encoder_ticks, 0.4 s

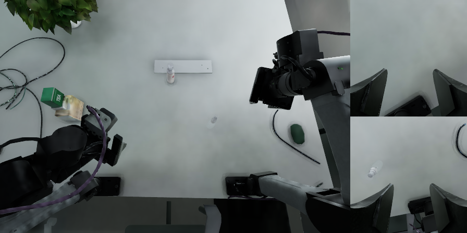R joints 8 81 88 -77 10 22, 268 -286 237, 36 -12 -93, -26 -96 2, 56. L joints -47 40 52 -56 -12 -10, 153 184 214, 63 -39 -68, -53 -85 -1, 72. Camera 53 -6 729, 32 0 -95, 0 -100 0
2143,2975,3054,1171,2158,2297,56,1508,2508,2641,1416,1914,1930,72

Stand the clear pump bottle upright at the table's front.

2201,2970,2999,1196,2199,2431,56,1249,2466,2522,1547,1742,1814,72
